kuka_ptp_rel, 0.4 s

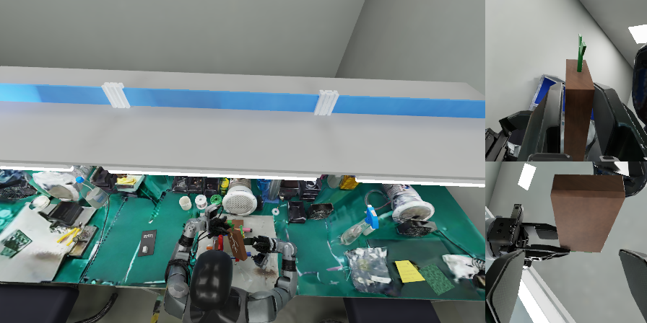R joints -38 -36 -11 4 -89 -81 -71, 200 -88 305, -21 77 60, -39 -63 67, 71. L joints -64 26 -9 5 -96 54 -56, 217 -13 375, -38 -70 61, -69 65 32, 21. Camera -48 -66 1090, 64 3 -76, 7 -100 2

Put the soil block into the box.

R: PTP_REL {A1 13.78, A2 -7.86, A3 -1.02, A4 -3.81, A5 12.28, A6 6.94, A7 23.29}
R: GRIP(72.0)
L: PTP_REL {A1 0.10, A2 -2.05, A3 3.67, A4 0.26, A5 2.14, A6 3.65, A7 0.84}
L: GRIP(0.0)
